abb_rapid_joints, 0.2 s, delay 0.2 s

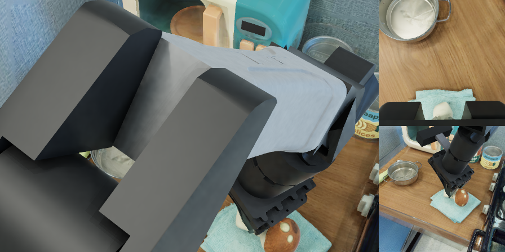R joints -12 103 61 -44 -22 -76, 306 -42 28, 14 35 -93, 90 -43 -2, 13. Camera 2 -112 624, 53 27 -81, 45 -89 0
MoveAbsJ [-12.2,102.9,61.2,-44.2,-21.9,-75.6], vmax, fine, tool0;
g_MoveTo 13.3;

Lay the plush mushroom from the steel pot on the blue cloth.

g_MoveTo 40.1;
